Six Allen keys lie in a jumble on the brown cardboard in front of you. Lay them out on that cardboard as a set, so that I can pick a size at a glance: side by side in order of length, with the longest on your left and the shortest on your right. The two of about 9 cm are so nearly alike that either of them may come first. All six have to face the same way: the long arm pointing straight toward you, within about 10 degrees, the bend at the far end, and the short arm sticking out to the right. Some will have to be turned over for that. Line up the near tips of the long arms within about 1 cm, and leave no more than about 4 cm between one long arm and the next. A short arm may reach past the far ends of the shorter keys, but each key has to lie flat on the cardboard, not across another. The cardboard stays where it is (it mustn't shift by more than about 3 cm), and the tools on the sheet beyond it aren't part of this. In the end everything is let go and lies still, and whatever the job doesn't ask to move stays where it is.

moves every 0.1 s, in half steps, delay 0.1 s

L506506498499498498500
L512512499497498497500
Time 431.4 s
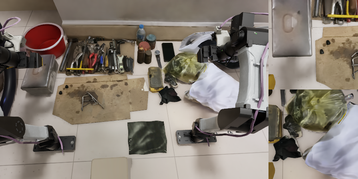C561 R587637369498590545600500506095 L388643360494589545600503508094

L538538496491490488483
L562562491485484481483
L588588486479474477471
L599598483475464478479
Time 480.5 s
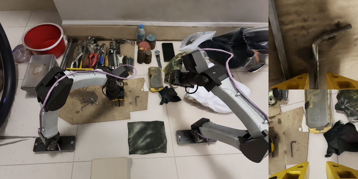C561 R549660354474585546595531497018 L483715352517599499598483505018

L462428504526530489500
L415458492530554502500
L379482489535572513500
L352490489537586521500
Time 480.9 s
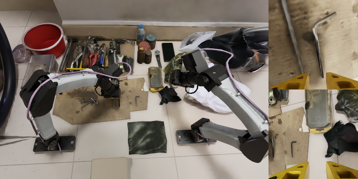C561 R549660354474585546595531497018 L473708349519598504597481484018

L349488494539598522500
L353488494538604525500
L352492491535608530500
L377506488524596529500
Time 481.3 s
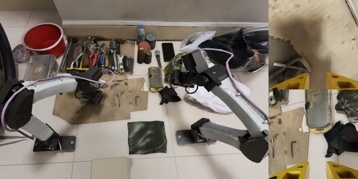C561 R549660355474585546595531497018 L448708345512599511582497443018

L397518487512584528500
L434530487500560523500
L458536484493540519500
L478530487493524512500
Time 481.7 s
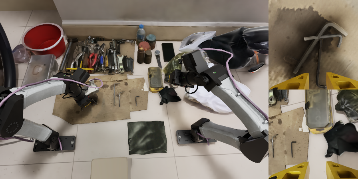C561 R549660355474585546595531497018 L435711343505599511560506420018

L483524490494514508500
L488514493497508505500
L489508497
L491506496
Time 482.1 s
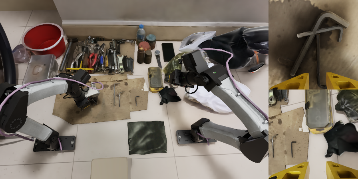C561 R549660355474585546595531497018 L434713342503600507555505417018

L491504498
L491504498
L491504498
L491504498
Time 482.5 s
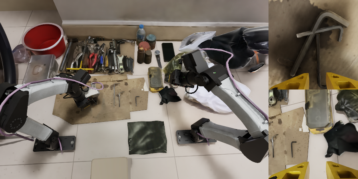C561 R549660355474585546595531497018 L433714342502600507555505416018

L494502500
hold
hold
hold
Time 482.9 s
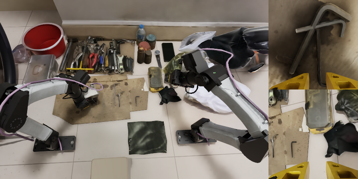C561 R549660355474585546595531497018 L432714342501600507554505416018

hold
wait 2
L500500500
hold
L499506496498500501500
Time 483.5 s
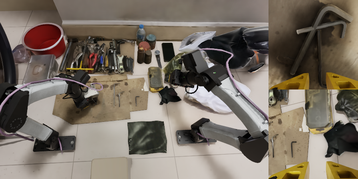C561 R549660355474585546595531497018 L432714342501600507554505416018

L496512495495498504500
L496520493491498505500
L493528489488498508500
L495528489488498508500
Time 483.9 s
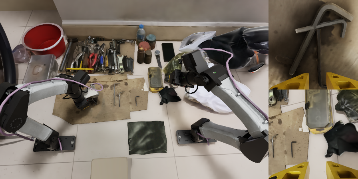C561 R549660355474585546595531497018 L432716341500600505554504416018

L496520493491498505500
L499512496495498504500
L499510498
L499510496
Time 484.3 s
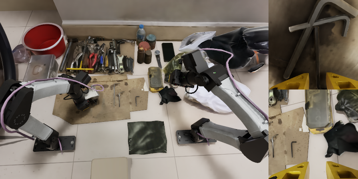C561 R549660355474585546595531497018 L431717340499600503554503416018

L499508496
L499508496
L499506496
hold
hold
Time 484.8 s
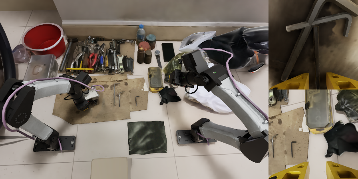C561 R549660355474585546595531497018 L431718340498600502555503416018

hold
L502500499500500500486
L502500499500500500486
L500500500500500500494
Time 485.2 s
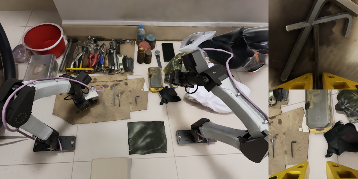C561 R549660355474585546595531497018 L431718340498600501555502417004

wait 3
R496500499501500504500 L503492503503502497507
R492502500500500508500 L504482507507502496500
R475506501501498525505 L509452518522502488500
R459512501498498540505 L516420529535502482500
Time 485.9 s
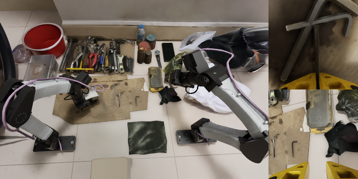C561 R548659354471583547594534498020 L431717340499600503555503417004

R440518502495494557505 L523408531543506476500
R424518504494492570500 L528416526541512476500
R412512505494486578500 L542440518541530476500
R406504505493482581500 L559454511545548475500
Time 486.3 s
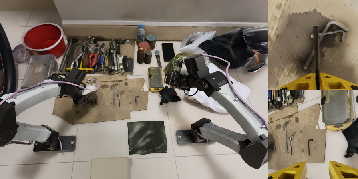C561 R542665354449574543581558496024 L435704346510596525554516417004

R404494505495476580505 L582454513557566472500
R404488505495472580505 L599444521568576469500
R406488505494466576505 L611434528580580468500
R409488502493462572500 L617426532587582468500
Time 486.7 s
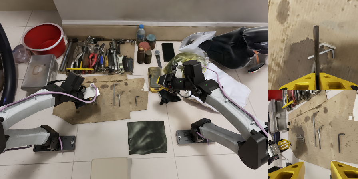C561 R531670355422554532556583496029 L445700346531585542528533410004

R411482501494458568500 L619418534595582468500
R414478496497454565500 L622408535601580468500
R417476492497450559500 L622400531609578468500
R420476487501446556500 L626392530613574467500
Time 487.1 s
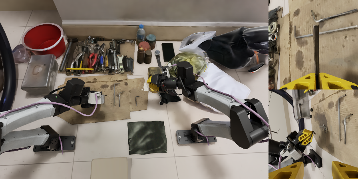C561 R519674358406532514531595494030 L460696349557562553501564423004

R410474473503438549500 L623388525620570467500
R403474464504432546500 L620378521625566464500
R398466459509430541500 L608370516622558462500
R401464456512430536500 L596364509618550462500
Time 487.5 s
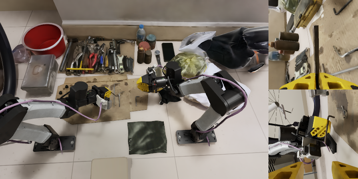C561 R503677357402512485513599493030 L476693354578534553488591460004

R433468458513446525500 L570372499596536465500
R461478463511462516500 L548380495575526469500
R488490470506478509500 L529394492553518475500
R496502478504486505500 L518420491536512480500
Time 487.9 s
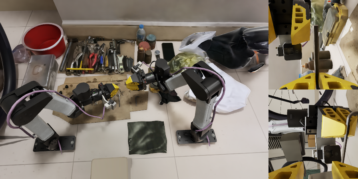C561 R493672354407503465503600500030 L484683356587509548494600492004

R498510484501492502500 L512444491525510487500
R496512486500494500500 L510456491518508489500
R497510488 L510462491516508491500
R497510488 L509464494514506492500
